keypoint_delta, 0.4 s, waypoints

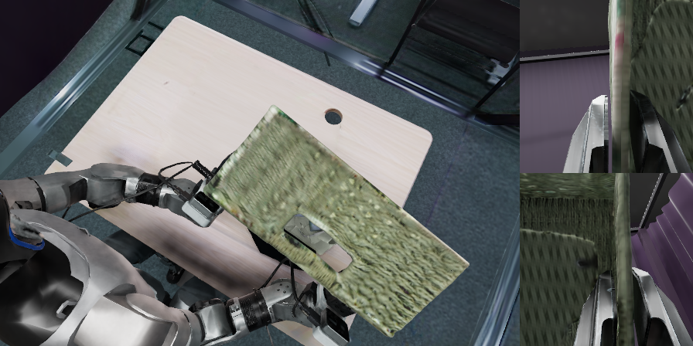R 167 473 14, 46 -84 28, 77 23 -59, 10. L -26 465 190, 47 -83 29, 77 23 -59, 11. Camera 762, 0 94 33, 100 0 0

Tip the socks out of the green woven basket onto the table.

R492498486489488472474483483 L494497492477485488493491476
